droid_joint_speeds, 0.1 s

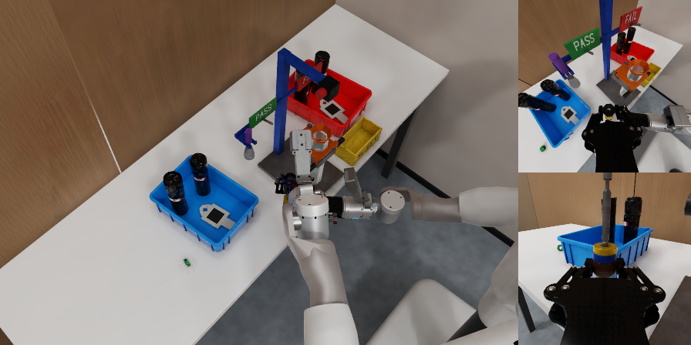R joints 20 -1 -36 -53 11 -24 10, 535 102 79, 76 65 -1, 65 -76 0, 30. L joints -46 47 52 -101 -65 45 3, 538 101 203, 59 -49 -64, -64 -77 0, 29. Camera 168 610 1183, 37 -40 -84, -73 -68 0

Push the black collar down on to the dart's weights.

[0.00, 0.00, 0.00, 0.00, 0.00, 0.00, 0.00, 1.00, 0.03, -0.02, 0.05, 0.05, 0.06, -0.07, -0.02, 1.00]
